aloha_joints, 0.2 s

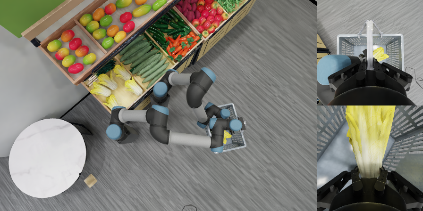R joints -351 -56 115 -160 -106 7, -558 -406 259, -21 26 -94, 2 97 26, 58. L joints 39 -37 37 -105 -85 -18, -592 -434 508, -14 -22 -96, -85 53 0, 17. Camera -286 42 1839, 15 -14 -98, -69 -72 0
[0.683, -0.638, 0.642, -1.825, -1.486, -0.312, 0.20, -6.126, -0.969, 2.015, -2.788, -1.858, 0.130, 0.68]

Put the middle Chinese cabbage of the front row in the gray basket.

[0.683, -0.638, 0.643, -1.826, -1.486, -0.312, 0.00, -6.137, -0.944, 2.003, -2.819, -1.857, 0.157, 0.23]
